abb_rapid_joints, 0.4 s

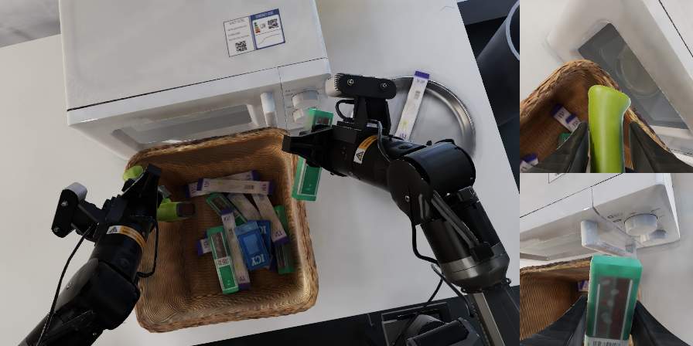R joints 11 78 -74 19 59 22, 324 -153 293, 46 38 -80, -13 -86 -49, 34. L joints -43 80 -66 37 55 -114, 309 116 256, 67 -3 -74, 57 -62 54, 31. Camera 158 -104 889, 22 6 -97, -16 -98 -10
T_ROB_R: MoveAbsJ [11.2,77.7,-74.1,18.8,59.2,22.5], vmax, fine, tool0;
T_ROB_R: g_MoveTo 33.7;
T_ROB_L: MoveAbsJ [-43.4,80.3,-66.0,37.0,55.2,-113.6], vmax, fine, tool0;
T_ROB_L: g_MoveTo 31.1;

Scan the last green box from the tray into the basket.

T_ROB_R: MoveAbsJ [25.2,83.7,-83.2,10.2,59.5,31.9], vmax, fine, tool0;
T_ROB_R: g_MoveTo 30.0;
T_ROB_L: g_MoveTo 0.0;
